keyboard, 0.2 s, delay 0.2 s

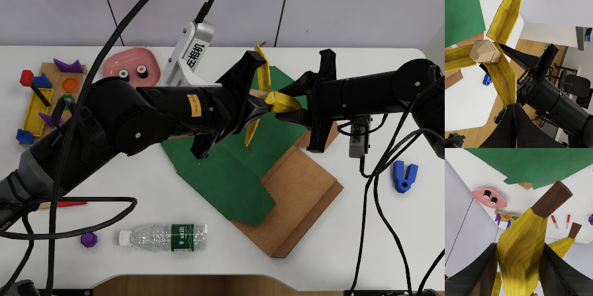R 114 592 332, -68 68 27, -16 22 -96, 37. L 57 494 275, 69 61 39, 44 -78 44, 0. Camera 856, 1 92 39, 100 -1 0

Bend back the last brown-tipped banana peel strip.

R> x37 L> d23 f11 s2
